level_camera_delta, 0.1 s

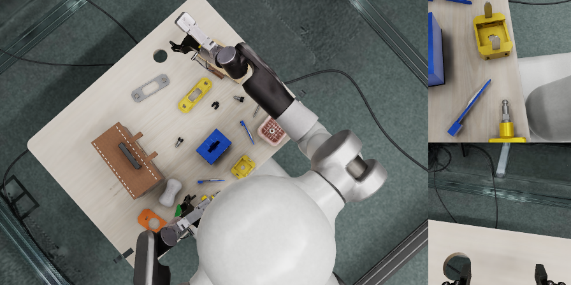R -104 1298 422, -61 60 52, 64 -1 77, 69. L -49 1381 -128, 40 86 31, 62 -1 -79, 69. Camera 1421, 0 100 6, 100 0 0

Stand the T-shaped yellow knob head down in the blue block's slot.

L511506506500499499500
